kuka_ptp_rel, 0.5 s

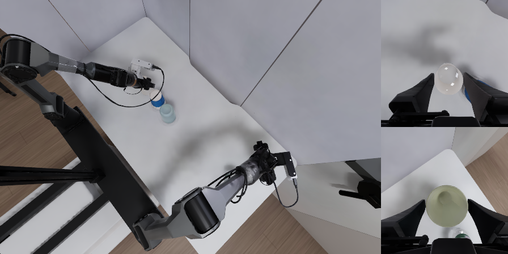R joints -9 125 -99 -17 46 34, 505 -444 93, 32 -25 -91, -58 -81 2, 94. L joints -29 104 -57 40 40 -89, 360 212 84, 39 23 -89, 50 -86 -1, 62. Camera 232 -269 832, 19 20 -96, 74 -67 0

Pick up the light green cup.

R: PTP_REL {A1 0.01, A2 -0.15, A3 0.22, A4 -0.01, A5 -0.17, A6 0.33}
R: GRIP(83.8)
L: PTP_REL {A1 -0.13, A2 0.15, A3 0.04, A4 0.50, A5 -0.06, A6 -0.35}
L: GRIP(74.4)
